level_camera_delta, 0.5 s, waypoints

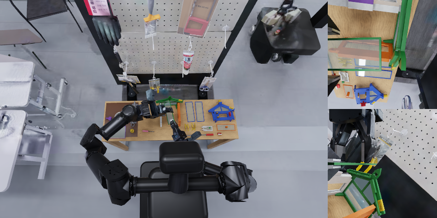R 58 1111 276, -39 14 91, 62 77 14, 4. L 27 1107 346, 62 77 14, 76 -63 14, 63. Camera 1354, 0 95 32, 100 0 0

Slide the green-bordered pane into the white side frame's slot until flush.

R500500500500500500496 L475461493504502500501
